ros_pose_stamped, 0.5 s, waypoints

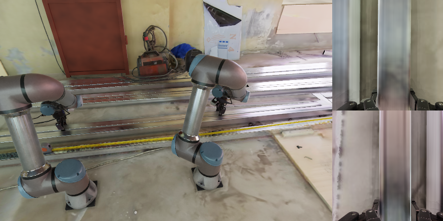R 504 -580 29, 0 0 -100, -100 1 0, 51. L 512 523 28, 0 0 -100, 100 0 0, 51. Camera -620 -10 1003, 77 -12 -62, -15 -99 0
right_pose: {position: {x: 0.5038, y: -0.5803, z: 0.0294}, orientation: {x: 0.705, y: -0.709, z: 0.002, w: 0.001}}
right_gripper: {position: 0.0509}
left_pose: {position: {x: 0.5123, y: 0.5235, z: 0.0276}, orientation: {x: 0.709, y: 0.705, z: 0.003, w: 0.000}}
left_gripper: {position: 0.0514}

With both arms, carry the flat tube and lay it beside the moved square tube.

right_pose: {position: {x: 0.5038, y: -0.5803, z: 0.0265}, orientation: {x: 0.704, y: -0.710, z: 0.000, w: 0.000}}
right_gripper: {position: 0.0661}
left_pose: {position: {x: 0.5084, y: 0.5240, z: 0.0228}, orientation: {x: 0.709, y: 0.705, z: -0.001, w: -0.002}}
left_gripper: {position: 0.0664}
